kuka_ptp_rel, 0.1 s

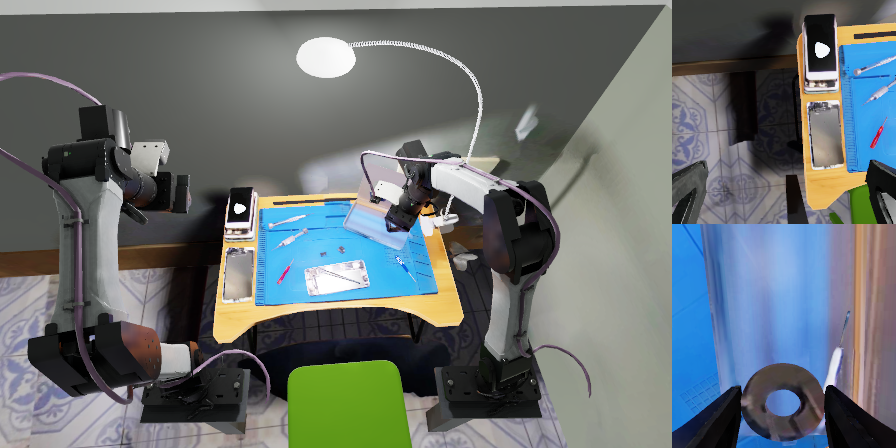R joints 19 117 87 -50 -11 -42, 389 -139 63, 10 24 -97, 89 -46 -3, 46. L joints 12 76 90 -78 7 11, 279 351 292, 45 -2 -89, 0 -100 2, 90. Camera -179 45 891, 56 -3 -83, -2 -100 3

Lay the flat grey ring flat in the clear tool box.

R: PTP_REL {A1 -0.28, A2 0.04, A3 -0.89, A4 1.07, A5 -0.33, A6 -0.80}
R: GRIP(40.7)
